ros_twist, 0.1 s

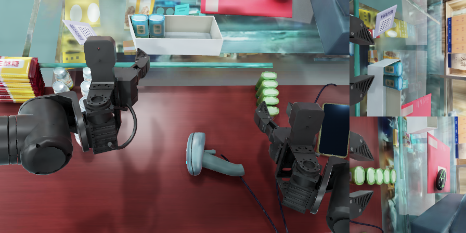R 468 -260 115, 81 -5 -58, -6 -100 0, 55. L 563 92 195, 82 -1 -57, -1 -100 1, 56. Camera 149 2 868, 37 -3 -93, -1 -100 2

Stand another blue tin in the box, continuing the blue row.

right_twist: {linear: {x: 0.000, y: 0.000, z: 0.000}, angular: {x: 0.00, y: 0.00, z: 0.00}}
right_gripper: {position: 0.056}
left_twist: {linear: {x: -0.077, y: 0.058, z: -0.102}, angular: {x: 0.00, y: 0.00, z: 0.00}}
left_gripper: {position: 0.056}
